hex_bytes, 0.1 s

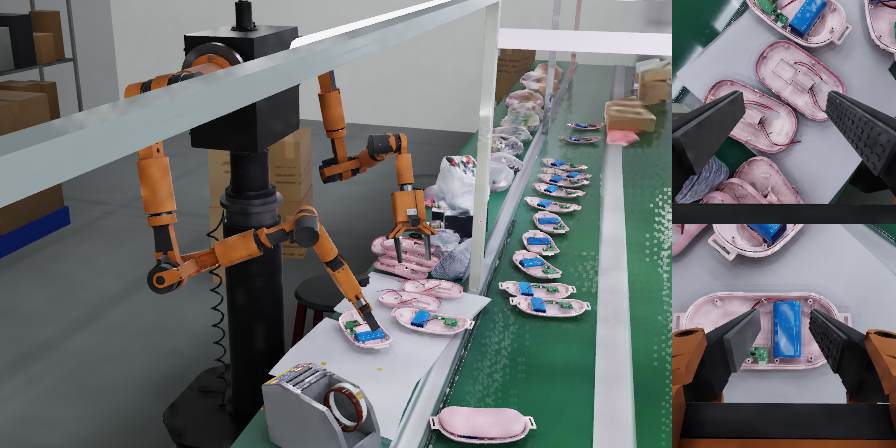R 81 846 1636, 46 88 16, 34 0 -94, 48. L 212 796 1886, 10 90 -43, -97 0 -25, 72. Base. Camera 903, 0 34 94, 100 0 0

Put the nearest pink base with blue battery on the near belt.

7F07FA81D800800800547800800800800800800016800800800
